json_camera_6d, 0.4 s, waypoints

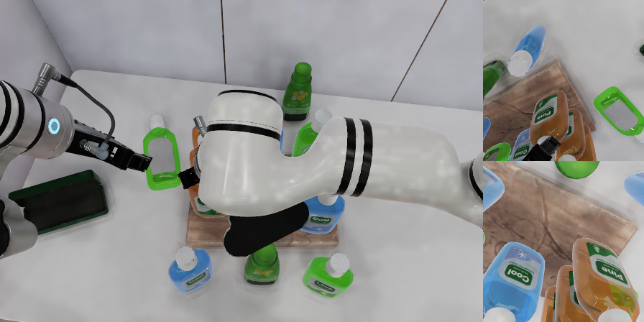R -55 16 621, -18 9 98, -89 40 -20, 30. L -153 -13 516, 23 12 97, -86 -43 26, 56. Camera 764, 0 -48 -88
{"right": {"position": [-0.055, 0.016, 0.621], "rotation": [0.414, 0.910, -0.010, -0.892, 0.404, -0.201], "gripper": 0.030}, "left": {"position": [-0.153, -0.013, 0.516], "rotation": [-0.448, 0.894, -0.003, -0.864, -0.433, 0.257], "gripper": 0.056}}

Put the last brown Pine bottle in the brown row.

{"right": {"position": [-0.056, 0.013, 0.639], "rotation": [0.414, 0.910, -0.009, -0.892, 0.404, -0.203], "gripper": 0.000}, "left": {"position": [-0.153, -0.013, 0.516], "rotation": [-0.448, 0.894, -0.004, -0.864, -0.432, 0.257], "gripper": 0.056}}
